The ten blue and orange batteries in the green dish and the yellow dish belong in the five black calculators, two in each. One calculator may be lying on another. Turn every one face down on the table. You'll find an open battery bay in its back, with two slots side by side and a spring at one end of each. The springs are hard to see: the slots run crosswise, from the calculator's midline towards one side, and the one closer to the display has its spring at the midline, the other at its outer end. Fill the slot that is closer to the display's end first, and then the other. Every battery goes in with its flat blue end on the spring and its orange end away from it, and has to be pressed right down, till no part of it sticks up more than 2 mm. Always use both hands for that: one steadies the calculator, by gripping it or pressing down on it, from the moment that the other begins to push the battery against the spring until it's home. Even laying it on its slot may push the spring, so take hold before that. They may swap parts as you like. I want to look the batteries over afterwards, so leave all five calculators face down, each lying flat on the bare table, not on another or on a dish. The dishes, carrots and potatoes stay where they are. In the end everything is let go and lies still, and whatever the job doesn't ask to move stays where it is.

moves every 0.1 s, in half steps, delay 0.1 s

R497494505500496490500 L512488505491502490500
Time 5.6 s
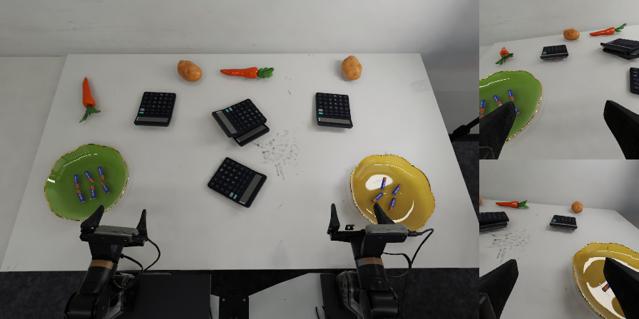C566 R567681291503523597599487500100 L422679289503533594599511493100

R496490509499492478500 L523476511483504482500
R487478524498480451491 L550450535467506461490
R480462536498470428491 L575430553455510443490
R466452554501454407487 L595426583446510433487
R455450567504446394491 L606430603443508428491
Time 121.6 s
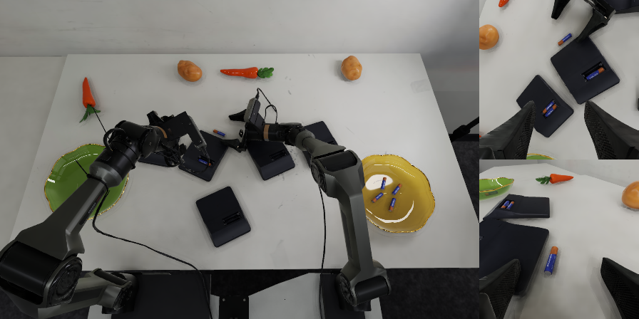C566 R482712362408530525526500597094 L452670331516585551562531428054

R500520494 L427490390514416433500
R500520494 L435502399515422435500
R500520494 L454506425512440450500
R500520494 L468504448509454463500
R500520494 L484498477507474478500
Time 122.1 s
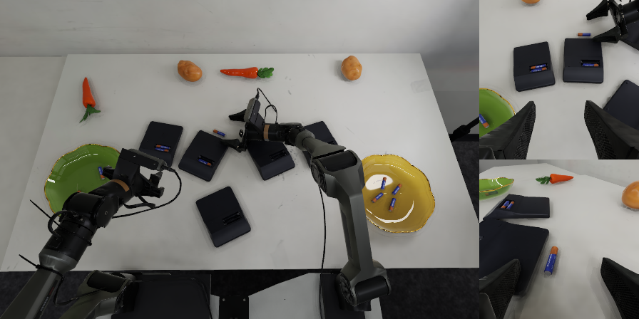C566 R482712362408530525526500597094 L438670311517575564594506467054

R500520494 L491494496507488488500
R500520494 L497492505505496497500
R500520494 L500490508
R500520494 L500490506
R500520494 L500490506
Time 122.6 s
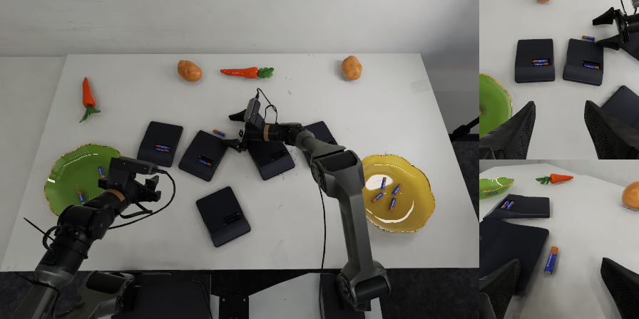C566 R482712362408530525526500597094 L436671309517573566597500475054

R500520494 L500492506
R500520494 L500492506
R500520494 L501494504
R500520494 L501494504
R500520494 L500496502
R500520494 L502496501
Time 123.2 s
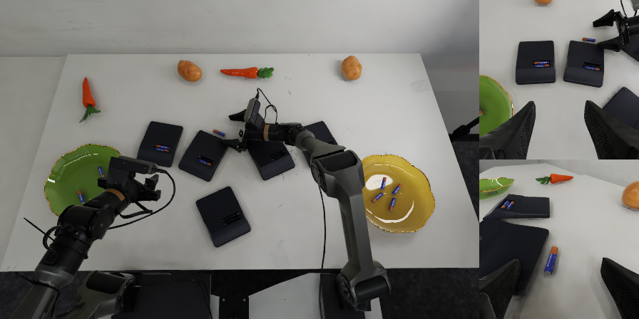C566 R482712362408530525526500597094 L436670310517572567597500475054

R500520494
R500520494
R500520494
R500520494
R500520494
R500520494 L508496515500508506500
R500520494 L515490527498516515500
R500520494 L534486560496538532500
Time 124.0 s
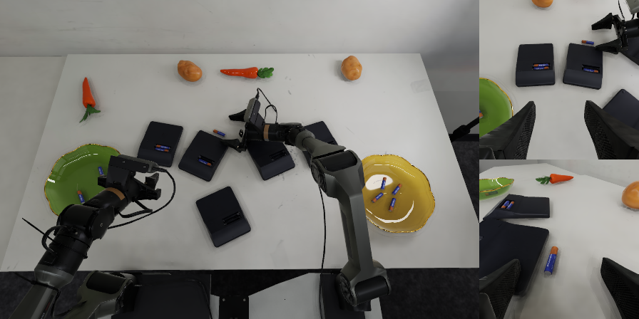C566 R482712362408530525526500597094 L438667312518571568596501473054

R500520494 L548490583489556548500
R500520494 L565502603487574563500
R500520494 L576514613485584570500
R500520494 L583534615485588570500
R500520494 L586550612485588570500
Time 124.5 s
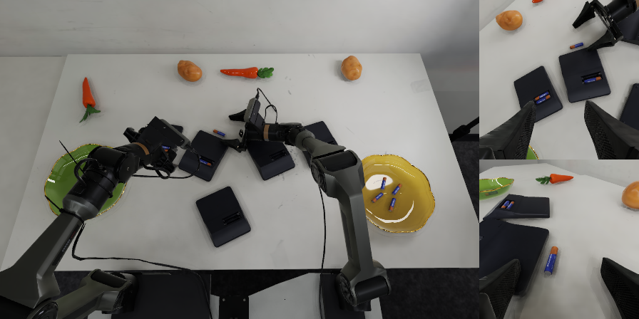C566 R482712362408530525526500597094 L453667334518582555567531432054

R500520494 L587572600485588565500
R500520494 L587586592485586564500
R500520494 L585604578484586560500
R500520494 L583614568484584560500
R500520494 L575616551483578554500
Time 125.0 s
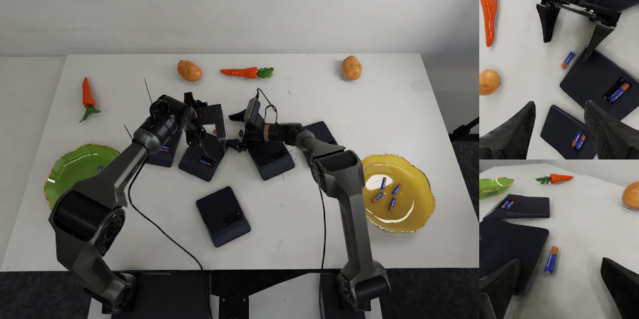C566 R482712362408530525526500597094 L472683352511590541508540409054

R500520494 L566612539484572549500
R500520494 L545590522486554536500
R500520494 L527568510488540528500
R500520494 L508538498492522516500
R500520494 L497518495492512510500
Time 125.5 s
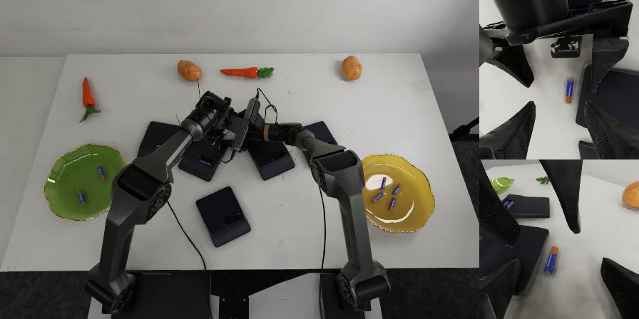C566 R482712362408530525526500597094 L484702359503595532462531413054

R500520494 L492510492494506508500
R500520494 L492508492495502505500
R500520494 L491510490493502506500
R500520494 L491510490493502506500
R500520494 L491510490495502505500
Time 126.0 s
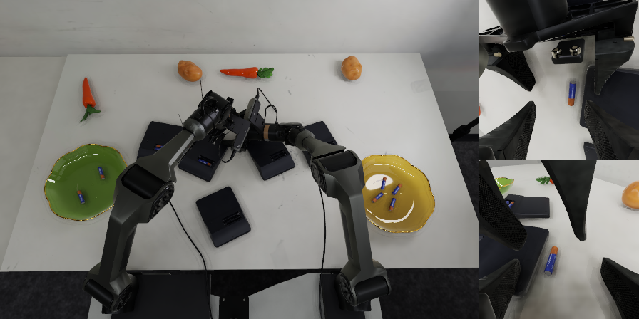C566 R482712362408530525526500597094 L484703360502595532459530414054

R500520494 L494506493
R500520494 L497502497
R500520494 L499502496
R500520494
R500520494
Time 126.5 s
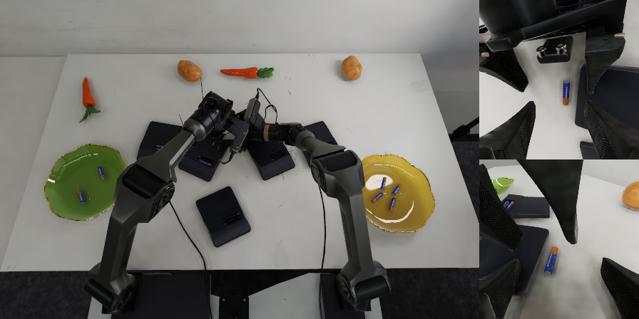C566 R482712362408530525526500597094 L483704358500596529458527413054

R500520494
R500520494
R500520494 L500496502
R500520494 L502496501
R500520494 L500496502
R500520494
R500520494
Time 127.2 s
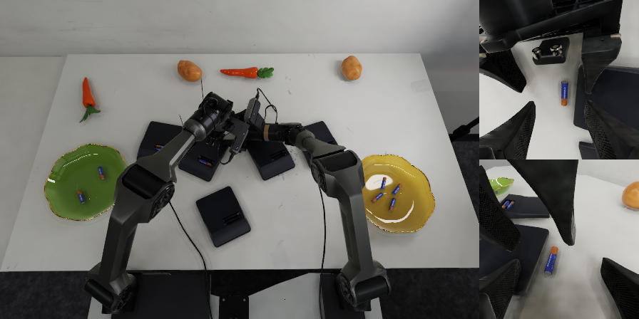C566 R482712362408530525526500597094 L483704358500596529458526413054

R500520494
R500520494
R500516494 L493486498500492494500
R500512494 L484474494501484489500
R500498494 L464442480505464478500
R502482493 L445420470508446467500
